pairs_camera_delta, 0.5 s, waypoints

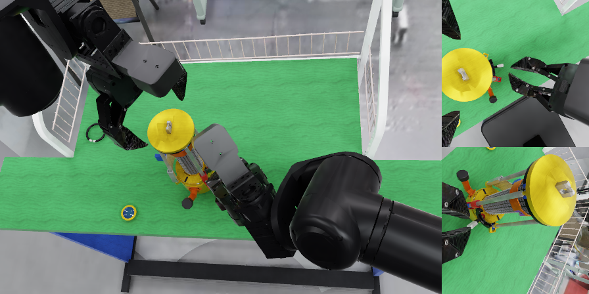R 5 45 774, -22 -19 96, 81 -58 8, 14. L -86 -32 706, 35 49 80, -56 79 -24, 93. Camera 874, -16 -39 -91

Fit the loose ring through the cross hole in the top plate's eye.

R: position x=+35 y=+5 z=-43 rotation rx=-2.5 ry=-4.4 rz=+6.1 grip=+1 | L: position x=-40 y=-12 z=+35 rotation rx=+6.4 ry=-1.4 rz=+0.8
